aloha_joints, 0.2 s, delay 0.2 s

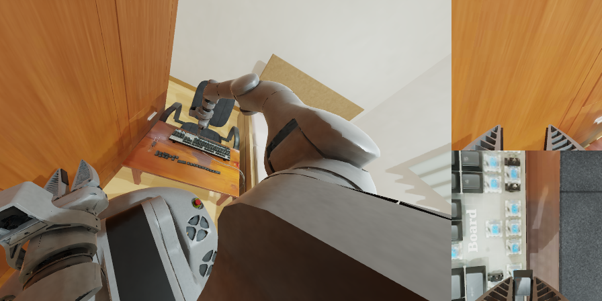R joints 39 -38 -140 -44 63 -31 43, 587 -501 60, 11 -11 -99, 71 -68 15, 13. L joints 122 -3 40 -155 15 14 18, 341 67 285, 93 -2 -36, 10 -95 30, 35. Base. Head -43 54. Camera 43 -22 687, 37 -64 -67, -56 -73 39
[2.128, -0.046, 0.694, -2.705, 0.261, 0.242, 0.319, 0.29, 0.687, -0.665, -2.443, -0.761, 1.092, -0.539, 0.744, 0.11, 0.000, 0.000, 0.000, -0.756, 0.951]

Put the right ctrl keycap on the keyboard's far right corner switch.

[2.128, -0.046, 0.694, -2.705, 0.261, 0.242, 0.319, 0.30, 0.683, -0.662, -2.442, -0.757, 1.092, -0.537, 0.747, 0.08, 0.000, 0.000, 0.001, -0.756, 0.948]
